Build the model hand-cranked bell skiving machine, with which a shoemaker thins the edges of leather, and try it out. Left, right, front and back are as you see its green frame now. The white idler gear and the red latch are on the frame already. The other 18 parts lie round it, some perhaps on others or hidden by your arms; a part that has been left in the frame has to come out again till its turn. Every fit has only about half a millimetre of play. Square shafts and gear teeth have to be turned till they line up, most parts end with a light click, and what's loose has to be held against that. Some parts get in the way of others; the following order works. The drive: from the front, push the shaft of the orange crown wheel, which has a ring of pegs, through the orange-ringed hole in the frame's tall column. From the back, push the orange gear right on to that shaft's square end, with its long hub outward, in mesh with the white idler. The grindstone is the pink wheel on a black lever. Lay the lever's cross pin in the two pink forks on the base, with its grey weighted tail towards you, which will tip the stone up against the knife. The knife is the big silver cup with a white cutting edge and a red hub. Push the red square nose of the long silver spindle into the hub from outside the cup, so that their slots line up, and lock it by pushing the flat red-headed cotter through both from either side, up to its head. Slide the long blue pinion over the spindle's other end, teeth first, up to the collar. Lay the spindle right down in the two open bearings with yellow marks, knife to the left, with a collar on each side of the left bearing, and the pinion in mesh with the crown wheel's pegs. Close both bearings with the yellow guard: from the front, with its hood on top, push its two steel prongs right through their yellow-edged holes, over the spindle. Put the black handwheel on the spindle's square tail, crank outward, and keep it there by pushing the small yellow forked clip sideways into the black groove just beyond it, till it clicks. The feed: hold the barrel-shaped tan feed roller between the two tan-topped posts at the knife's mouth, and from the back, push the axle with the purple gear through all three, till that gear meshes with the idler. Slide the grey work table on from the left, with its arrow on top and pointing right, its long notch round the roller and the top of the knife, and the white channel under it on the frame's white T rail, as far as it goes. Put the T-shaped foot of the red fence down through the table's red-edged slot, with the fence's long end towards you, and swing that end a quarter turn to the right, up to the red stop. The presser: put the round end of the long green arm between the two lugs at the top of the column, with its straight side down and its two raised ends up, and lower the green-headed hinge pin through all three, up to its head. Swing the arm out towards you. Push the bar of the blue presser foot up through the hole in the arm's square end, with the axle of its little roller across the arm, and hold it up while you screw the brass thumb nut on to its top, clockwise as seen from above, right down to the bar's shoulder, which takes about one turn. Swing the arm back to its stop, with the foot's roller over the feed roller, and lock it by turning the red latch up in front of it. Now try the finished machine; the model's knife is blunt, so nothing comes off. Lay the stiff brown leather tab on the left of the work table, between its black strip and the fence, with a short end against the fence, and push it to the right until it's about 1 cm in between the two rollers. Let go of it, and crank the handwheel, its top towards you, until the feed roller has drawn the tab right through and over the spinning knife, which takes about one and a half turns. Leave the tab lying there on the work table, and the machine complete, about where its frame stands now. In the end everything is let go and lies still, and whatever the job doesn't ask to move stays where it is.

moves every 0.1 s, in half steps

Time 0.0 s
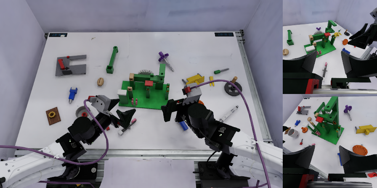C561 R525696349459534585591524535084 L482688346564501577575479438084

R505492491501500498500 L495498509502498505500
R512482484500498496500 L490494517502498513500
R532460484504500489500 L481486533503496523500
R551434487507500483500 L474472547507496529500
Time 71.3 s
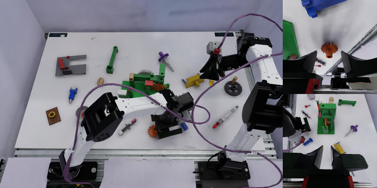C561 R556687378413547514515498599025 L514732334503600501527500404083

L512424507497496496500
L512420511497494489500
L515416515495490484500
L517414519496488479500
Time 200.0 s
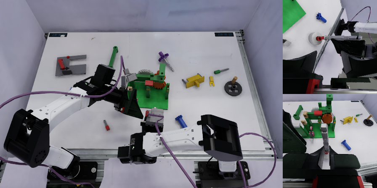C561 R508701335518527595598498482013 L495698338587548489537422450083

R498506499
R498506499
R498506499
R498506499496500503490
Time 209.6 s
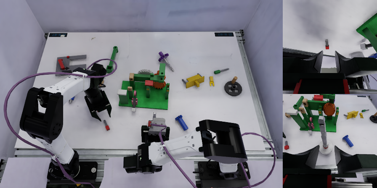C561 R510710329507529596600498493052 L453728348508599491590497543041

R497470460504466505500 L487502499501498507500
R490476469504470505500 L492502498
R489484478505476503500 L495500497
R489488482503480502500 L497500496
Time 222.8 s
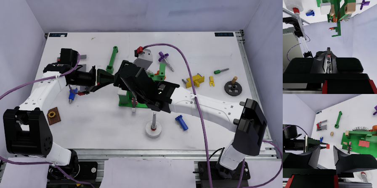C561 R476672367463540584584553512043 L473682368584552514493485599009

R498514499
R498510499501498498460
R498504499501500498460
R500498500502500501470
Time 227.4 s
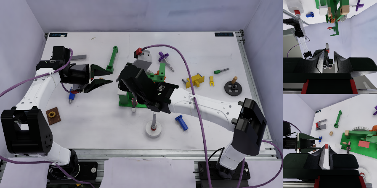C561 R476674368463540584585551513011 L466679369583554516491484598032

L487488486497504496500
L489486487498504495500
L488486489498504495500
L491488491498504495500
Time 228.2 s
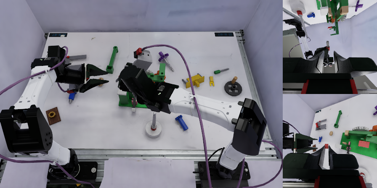C561 R476674368463540584585551513011 L463678368583554516492484598032

L504492493498502495500
L506492494
L505494496
L502496497
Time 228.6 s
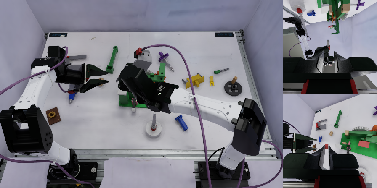C561 R476674368463540584585551513011 L463677367584552515492484598032

hold
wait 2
R496502491500496496490
R493506484501494489490
R492516473501488478490
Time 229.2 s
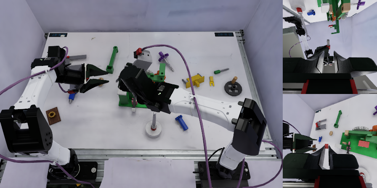C561 R476674367463541583585550514011 L463677367584552515492485599032

R493524464502482464490
R497532457502476455490
R499540456503474446490
R504548456503474442490
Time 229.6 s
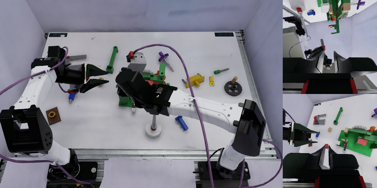C561 R475675361461545580590537523011 L463677367584552515492485599032

R506552457504472440490
R507556458504470440490
R511564460503470437490
R511566460503470437490
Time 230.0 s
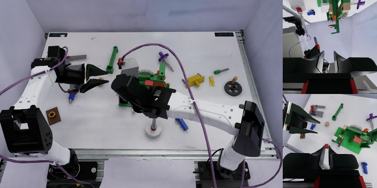C561 R476677355461551576592516536011 L464677367584552515492484598032

R510562457503470437490
R512560458503468437490
R515556460503468437490
R519554462505468438490
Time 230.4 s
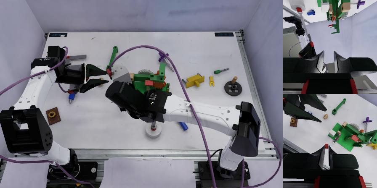C561 R477680349462559572587495549011 L464677367584552515492484598032

R519554462505468438490
R520554461505466438490
R521552463505466438490
R524552465506466439490
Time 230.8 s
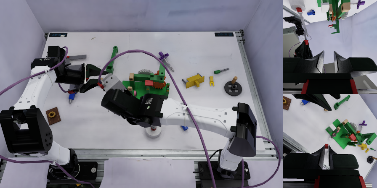C561 R479683343465565568575476562011 L464677367584552515492484598032

R523550467506466439490
R523550467505466441490
R522550469506466439490
R524550470507464442490
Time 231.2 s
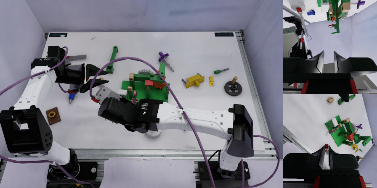C561 R481686338469570564557460572011 L464677367584552515492484598032

R526548471508464440490
R527548472507464442490
R527552472508464440490
R526556473506464439490
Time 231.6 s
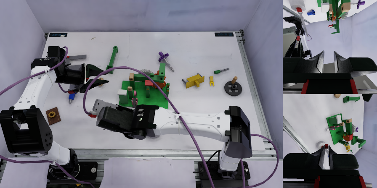C561 R483689333472574561535448578011 L464677367584552515492484598032

R526558473506462439490
R528560474506462439490
R530560475508462440490
R532562476508462440490
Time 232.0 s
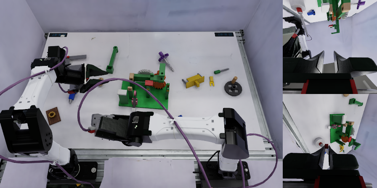C561 R484692329476577559511442580011 L464677367584552515492484598032

R534568476507460438490
R539574476508460436490
R541576477507460435490
R542576478508460436490
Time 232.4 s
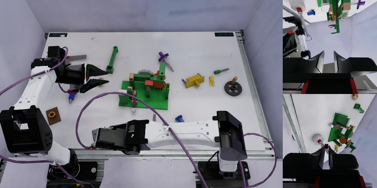C561 R486697325481580557485440578011 L464677367584552515492484598032

R541574480508460436490
R543574481508460436490
R543574481508460436490
R545572482507460438490
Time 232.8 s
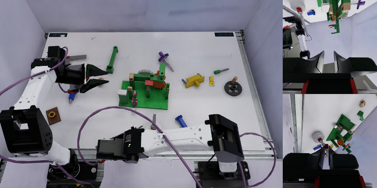C561 R488704322487581556460443572011 L464677367584552515492484598032

R547570483507460438490
R548570483507460438490 L503502499502502501500
R548568483508458436490 L505502498504504500500
R543558489507468447490 L505502498504504500500
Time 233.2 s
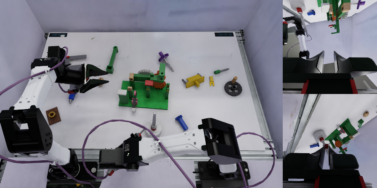C561 R491710318492582556438452562011 L464677367584552515493484598032

R543554489508470449490 L508504493512508502500
R542550494506474453490 L512506491516514504500
R545550493506474453490 L516506488520516505500
R541546496506480457490 L514502492518514505500
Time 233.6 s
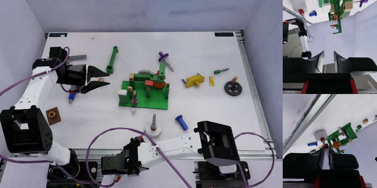C561 R492713317495583556426459554011 L465678365585552513498480598032

R539544496506482460490 L513504493519512506500
R539540496505482462491 L513504493520514505500
R543542497506480460491 L513506493524514507500
R544544495506480460491 L513506493524516507500
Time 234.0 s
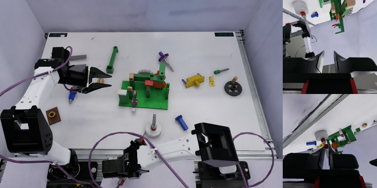C561 R493715316497583556420465548010 L467678364585552511504474597032

R544544495506480460491 L513506493524514507500
R538538498506486464491 L508504498519512506500
R534532501506490469491 L506502501516508504500
R532528504506492473491 L503500504511504504500
